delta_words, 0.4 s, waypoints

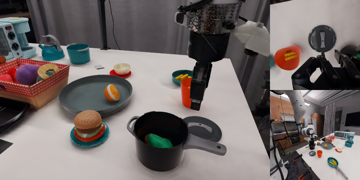R 145 242 358, 0 100 1, -43 1 -90, 34. Camera 339, -1 50 87, 100 2 0

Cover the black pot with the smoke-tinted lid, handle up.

R right 10 down 16 away 8 tipnear 1 ccw 4 open 1
